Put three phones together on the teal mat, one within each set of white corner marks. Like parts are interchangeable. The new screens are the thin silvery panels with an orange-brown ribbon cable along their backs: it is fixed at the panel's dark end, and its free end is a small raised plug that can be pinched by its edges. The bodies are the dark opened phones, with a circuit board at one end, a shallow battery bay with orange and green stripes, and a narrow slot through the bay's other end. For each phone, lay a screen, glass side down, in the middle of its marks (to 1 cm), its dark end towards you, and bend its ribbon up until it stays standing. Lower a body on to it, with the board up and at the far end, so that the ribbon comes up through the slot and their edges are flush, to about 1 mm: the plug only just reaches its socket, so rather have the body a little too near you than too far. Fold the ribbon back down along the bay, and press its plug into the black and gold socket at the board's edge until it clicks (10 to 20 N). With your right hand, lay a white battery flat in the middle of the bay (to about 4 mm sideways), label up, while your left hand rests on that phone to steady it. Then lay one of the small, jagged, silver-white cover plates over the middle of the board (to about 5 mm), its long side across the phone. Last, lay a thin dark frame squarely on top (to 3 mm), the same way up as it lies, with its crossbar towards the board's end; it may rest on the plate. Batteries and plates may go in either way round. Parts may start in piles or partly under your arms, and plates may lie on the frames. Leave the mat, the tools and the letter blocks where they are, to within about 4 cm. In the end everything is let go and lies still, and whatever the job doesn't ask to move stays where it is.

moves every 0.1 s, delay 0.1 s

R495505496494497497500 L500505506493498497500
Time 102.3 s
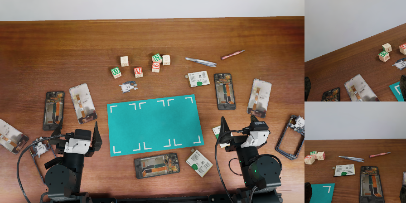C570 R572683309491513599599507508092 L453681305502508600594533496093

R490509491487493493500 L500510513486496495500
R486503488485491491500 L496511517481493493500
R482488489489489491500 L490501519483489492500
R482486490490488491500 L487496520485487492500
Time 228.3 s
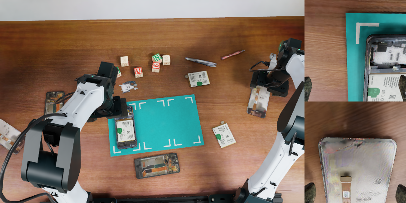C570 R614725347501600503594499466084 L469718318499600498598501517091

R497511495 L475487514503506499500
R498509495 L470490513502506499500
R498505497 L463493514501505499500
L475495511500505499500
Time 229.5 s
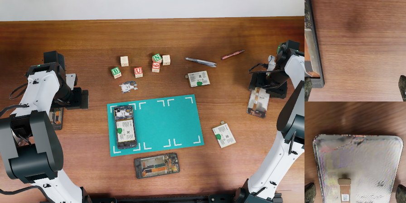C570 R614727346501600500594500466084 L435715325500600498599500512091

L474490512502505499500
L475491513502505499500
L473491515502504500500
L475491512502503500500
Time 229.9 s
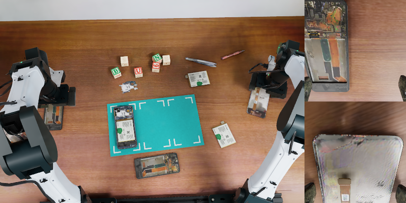C570 R614727346501600500594500466084 L424714328500600498600500510091

L483491510502503500500
L488496509502503500500
L491499508502503500500
L492501508
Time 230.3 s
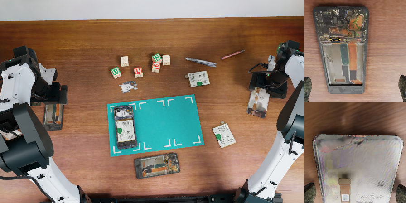C570 R614727346501600500594500466084 L419714329500600498600500508091

L492501508
L492500509503501500500
L492499510504501500500
L492499510504501501500
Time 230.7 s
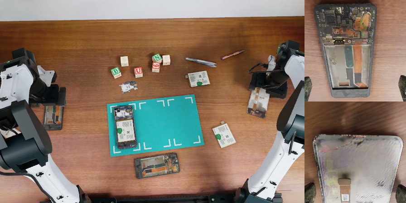C570 R614727346501600500594500466084 L416717328500600497600500507091

L494498509503501500500
L497497508
L498496508
L499494509
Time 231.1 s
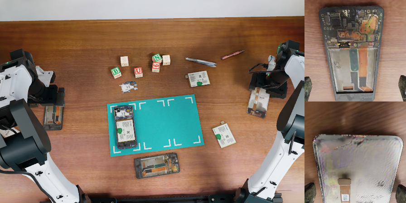C570 R614727346501600500594500466084 L415718329500600497600500506091

L499493509503500500500
L499493509503500500500
L500495506
L501497503
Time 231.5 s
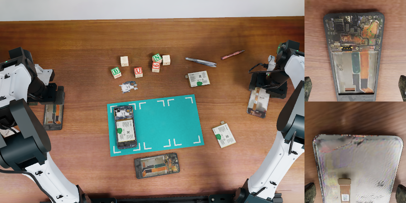C570 R614727346501600500594500466084 L414717330500600499600501506091

L502499501
L502499501
hold
hold
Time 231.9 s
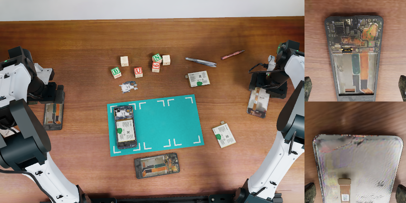C570 R614727346501600500594500466084 L414717331500600500600500506091

hold
hold
R499501499500500501479
R499501499500500501479
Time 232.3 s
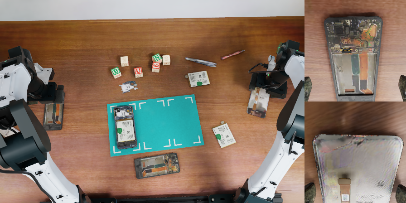C570 R614727346501600501594500466079 L414717331500600500600500506091

R499502499500500500489
R500501499500500500492
R500501499500500500492
R499501499500500500492
R503480508505500498490
R507459518510500496490
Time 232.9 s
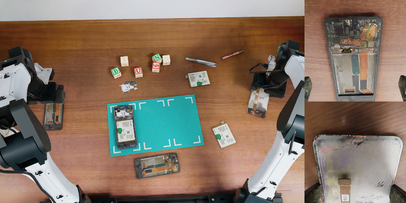C570 R614727346501600501594500466071 L414717331500600500600500506091

R491450513508498497490
R476441508507496498490
R468450503506495499490
R462467500505495499490
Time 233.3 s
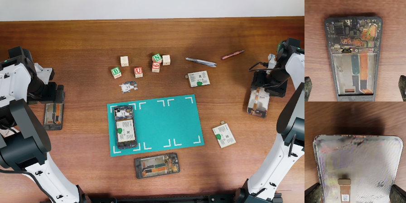C570 R610721345500600500595500468071 L414717331500600500600500506091

R461485489501497500490
R470493487499498500490
R469488492502498500490
R465481497505497499490
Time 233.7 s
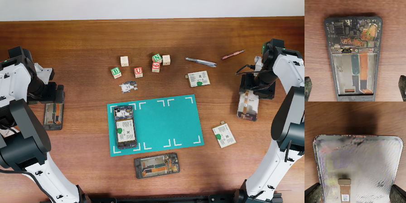C570 R600721341499600496596500473071 L414717331500600500600500506091

R458477497506496499490
R468477500506497499490
R469480500506498499490
R466482498506498500490
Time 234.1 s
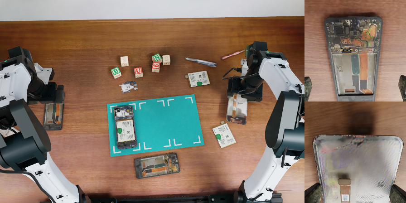C570 R587720337500600495598499479071 L414717331500600500600500506091

R460483496506497500490
R457482497506496500490
R457481497506496500490
R457482497506497500490
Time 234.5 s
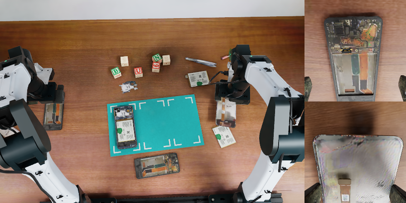C570 R575720334500600495599499485071 L414717331500600500600500506091

R457482496506497500490
R457483496506497500490
R457483496506497500490
R457484498506497501490
